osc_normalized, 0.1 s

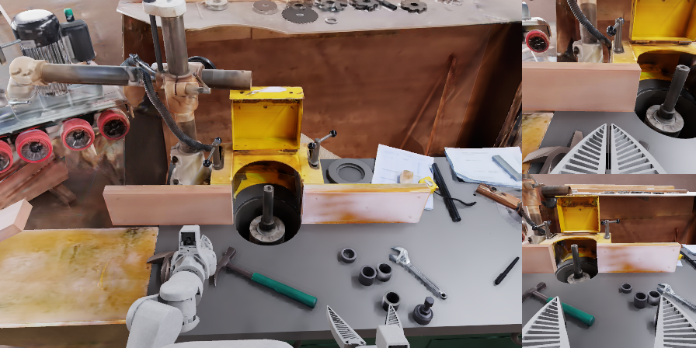R 341 -256 222, 93 1 -36, 0 -100 -1, 119. L 608 98 143, 86 -3 -51, -2 -100 3, 2. Camera -116 -17 1030, 74 -4 -67, -5 -100 1

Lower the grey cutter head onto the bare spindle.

[0.000, 0.000, 0.000, 0.000, 0.000, 0.000, -0.99, -0.036, 0.068, -0.053, 0.002, 0.013, 0.013, 0.79]
